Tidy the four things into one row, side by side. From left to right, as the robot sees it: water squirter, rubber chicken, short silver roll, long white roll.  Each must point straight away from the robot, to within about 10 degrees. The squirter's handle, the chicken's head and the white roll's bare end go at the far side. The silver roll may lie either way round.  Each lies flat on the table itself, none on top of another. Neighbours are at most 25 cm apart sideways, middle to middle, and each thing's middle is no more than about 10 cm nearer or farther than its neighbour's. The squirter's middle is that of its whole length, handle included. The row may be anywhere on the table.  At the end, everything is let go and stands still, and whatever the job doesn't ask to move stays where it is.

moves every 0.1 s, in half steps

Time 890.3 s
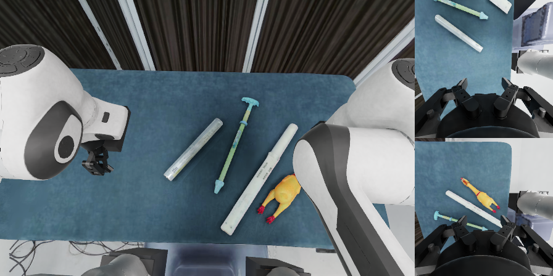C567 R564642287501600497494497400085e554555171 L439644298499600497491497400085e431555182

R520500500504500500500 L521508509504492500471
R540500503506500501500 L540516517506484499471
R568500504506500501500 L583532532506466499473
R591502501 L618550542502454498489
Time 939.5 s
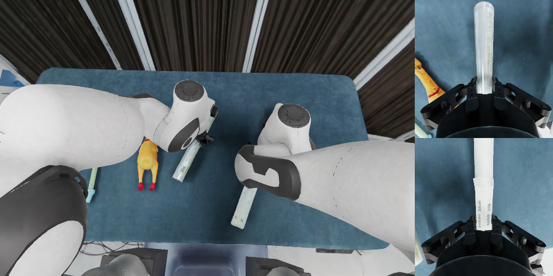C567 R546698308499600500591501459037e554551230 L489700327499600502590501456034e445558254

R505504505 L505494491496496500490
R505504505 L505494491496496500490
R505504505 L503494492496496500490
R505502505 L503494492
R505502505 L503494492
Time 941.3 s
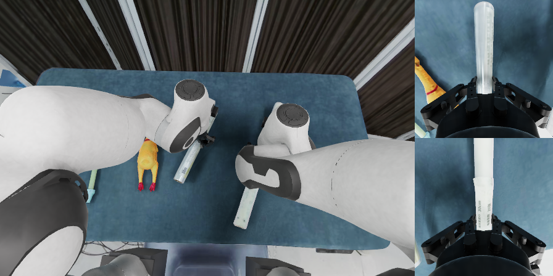C567 R546699308500600500592500462037e554552230 L490699326499600500591501458034e445558253

hold
hold
hold
R498500518500492500490 L504502500498492498490
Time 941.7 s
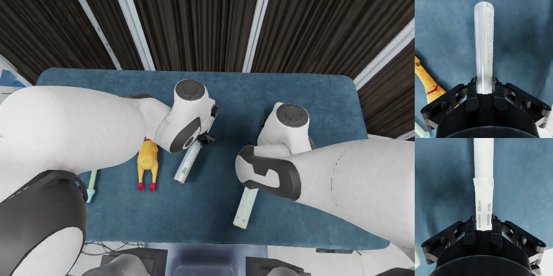C567 R546699308500600500592500461037e554552231 L490699326499600500591500459034e445558253

R496500532500482500490 L508502501500482498490
R491504555500464500490 L514504504500464500490
R489508573498450500490 L520506504500448500490
R487524577496446500490 L524520505500444500490
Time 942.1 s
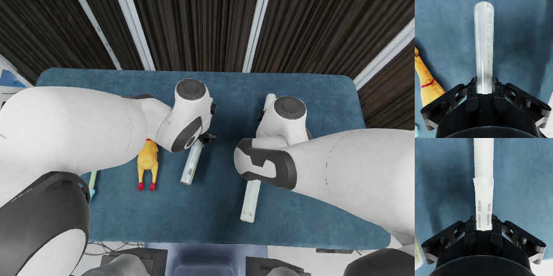C567 R546698316501600502597500476037e553553235 L491698326500600500597500476034e446558253

R485538575496448502490 L523534507500446500490
R488552553494462501490 L517556506500460500490
R490562531494474501490 L513574510498474498490
R492554515496484504490 L511576513500486498490
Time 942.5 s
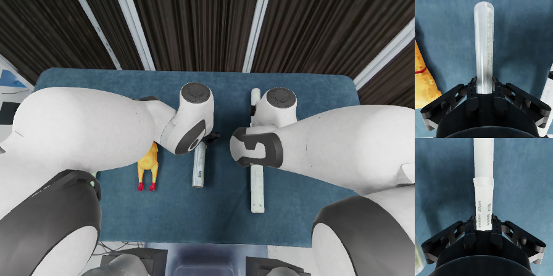C567 R545705324502600501600498493037e551558245 L493702325499600499600501495034e448559255

R493540507498490504490 L510570515500492498490
R494520503500494504490 L510552515
R494504503500494504490 L510536515
R492496503502494504490 L510524515
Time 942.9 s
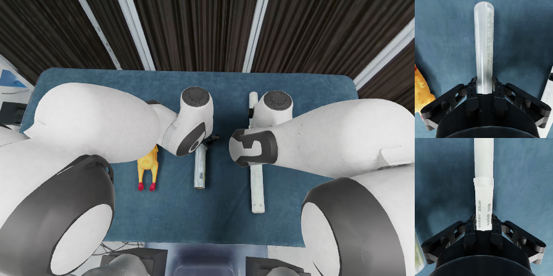C567 R545710324502600500600498495037e551561250 L493708325500600498600500497034e450562259

R492496503502494504490 L509520513
R492496503502496504490 L507518511
R492496501502496504490 L503516506
R494496501 L501512506
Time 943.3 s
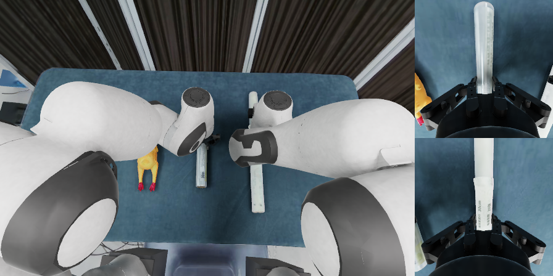C567 R545710324502600500600498495037e551561250 L494709326500600499600500498034e450563260

R494496501 L499510506
R494496501 L499508506
R494496501 L500508504
R494496501 L500508504
R494496501 L500508504
R494496499 L500508504
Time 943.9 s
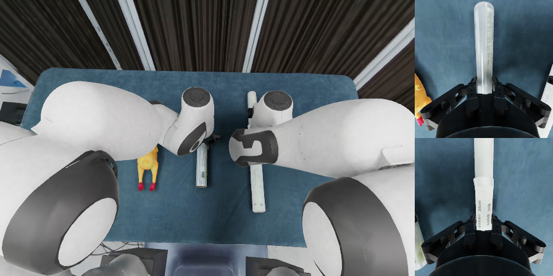C567 R544710325501600500600499497037e551561250 L494709326500600499600500498034e450563260

R496496500 L500508504
R496496498 L500508502
R496496498 L500506502
R496496498 L500504502
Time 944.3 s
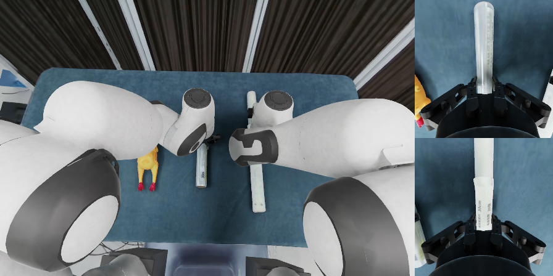C567 R544710325501600500600499498037e551561250 L494710327500600499600500498034e450563261

R496496498
R496496498
R498496498
R498496498
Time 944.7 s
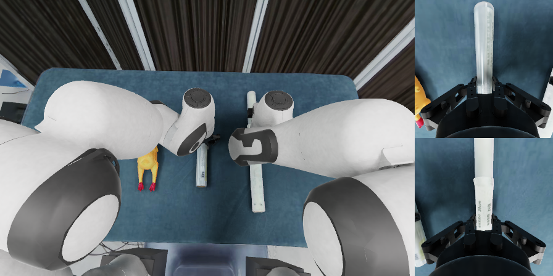C567 R544710325500600500600500497037e551561250 L494710327500600500600500498034e450563261

hold
hold
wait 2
R500496498500500500526 L498500500500500500526
R500496498500500500526 L498500500500500500526
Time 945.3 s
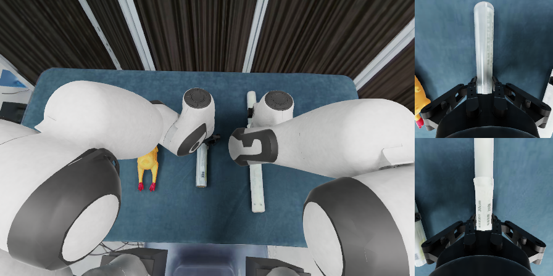C567 R544710325500600500600500497040e551561250 L494710327500600500600500498038e450563261

R500496498500500500526 L498500500500500500526
R500498498500500500519 L498500500500500500518
R500498498500500500507 L498500498500500500505
R500500496
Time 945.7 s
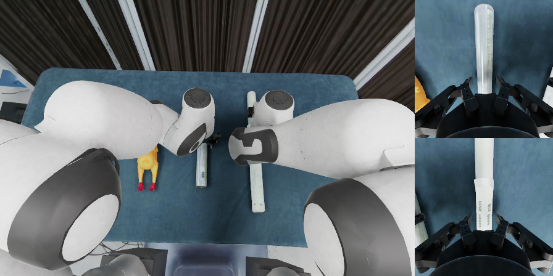C567 R544709325500600501600500497062e551560249 L494710327500600500600500498060e450563261

R501502494
R501502494
R501502494
R501502494
R501502494
R501502494
R501484494 L498484498
R501468494 L498466498
R501430494498500500523 L498426498500500500525
R501396492498500500523 L498388498500500500525
R501360492498500500521 L497346494498500500523
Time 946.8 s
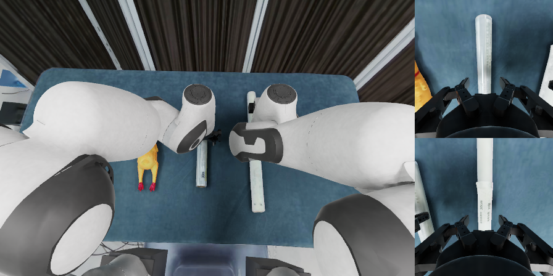C567 R543701326499600501600501497081e552557243 L494703329499600501600501498080e449561257

R503336490498500498509 L497318488496500500509
R505336491 L498316484
R507344491 L498328480496502498500
R509374493 L499358478495504495500
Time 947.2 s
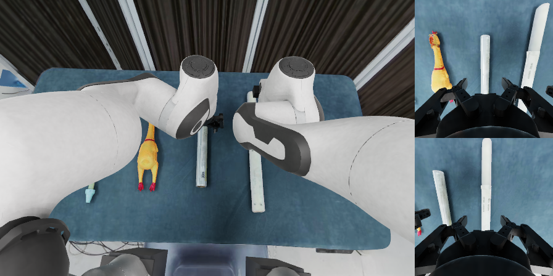C567 R542676325498600501600502497085e555550226 L494678330497600503600503500085e445553242

R512400497 L501386478495504493500
R512434499499500494500 L503420478493504493500
R514458502497500494500 L503442478491504493500
R514480502497502494500 L505466478491506495500
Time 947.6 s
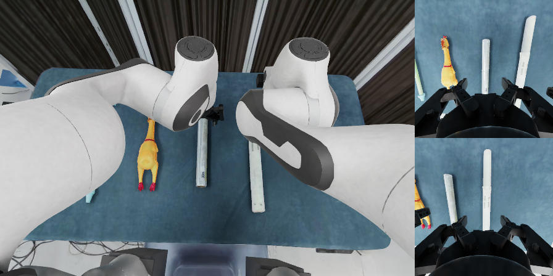C567 R542665324497600501600503498085e556549218 L493667329497600503600503500085e443550235

R516492504497502494500 L506478481491506495500
R516498504497502492500 L506484481491506493500
R516498504497502492500 L506486481493506493500
R516498504497502492500 L506486481493506493500
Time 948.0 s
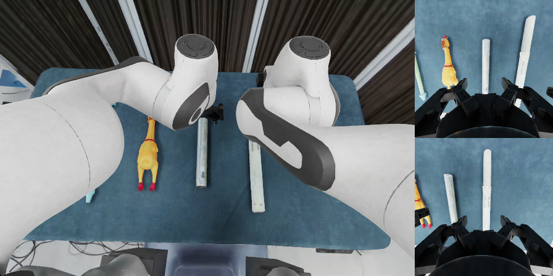C567 R542665324497600501600503498085e556549217 L493666329497600503600503500085e443550234

R516498504497502492500 L506486481493506493500
R516498504497502492500 L506486481493506493500
R515498506499502492500 L506486481493504493500
R513498506499502494500 L506486481493504493500
R509500505 L506486481493504493500
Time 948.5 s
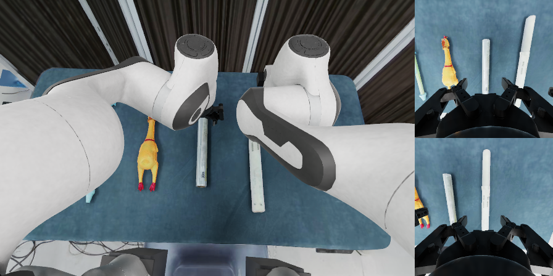C567 R543664324498600501600502498085e556549217 L493666329497600503600503500085e443550234

R510502503 L506486481493504493500
R508502503 L506486481493504493500
R507502505 L506486483493504495500
R507502505 L504488486496504498500
